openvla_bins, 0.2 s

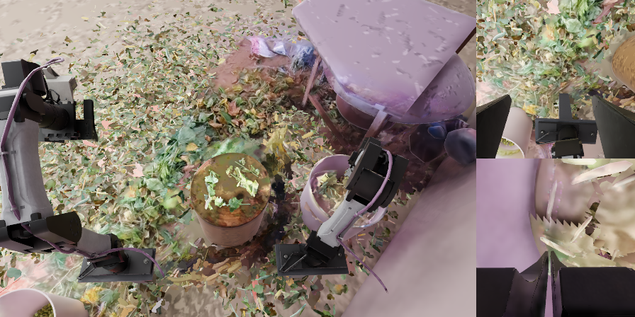R 468 68 1074, 46 37 81, -73 67 11, 2. L -433 -58 739, -5 1 100, 100 -4 5, 87. Camera 1218, 2 -50 -86

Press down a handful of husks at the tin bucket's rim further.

122 141 135 122 121 129 6 128 128 128 128 128 128 255
